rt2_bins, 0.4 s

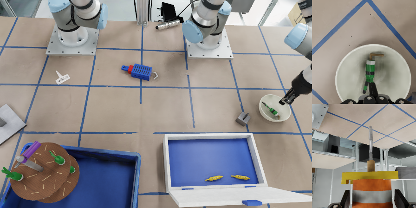R 439 -497 394, -74 -53 -42, 58 -81 0, 67. L 453 603 101, 0 0 -100, 72 -69 0, 0. Camera 878 10 813, -50 6 -86, 2 100 6

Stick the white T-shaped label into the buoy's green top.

0 133 132 131 128 128 128 40 128 128 128 128 128 128 255
